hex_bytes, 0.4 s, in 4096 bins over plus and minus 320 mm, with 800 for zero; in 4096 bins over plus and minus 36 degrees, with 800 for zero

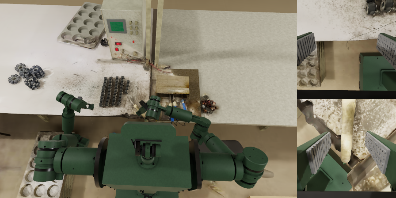R -38 1170 562, -24 94 25, 72 0 70, 53. L -415 1096 544, 1 96 29, 100 1 -6, 85. Camera 1200, 1 87 49, 100 -1 0

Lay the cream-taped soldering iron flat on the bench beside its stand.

7FB80578C80080080059A800800800800800800000
